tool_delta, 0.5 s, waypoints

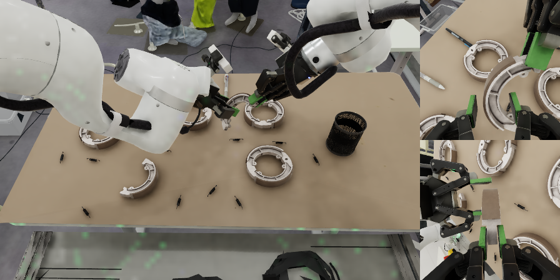R 106 548 611, -72 70 -4, 65 69 33, 14. L 41 591 637, 66 67 35, 48 -1 -88, 46. Camera 705, -2 75 66, 100 2 0

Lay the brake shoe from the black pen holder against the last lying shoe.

R500500500500500500487 L500500502500500500496
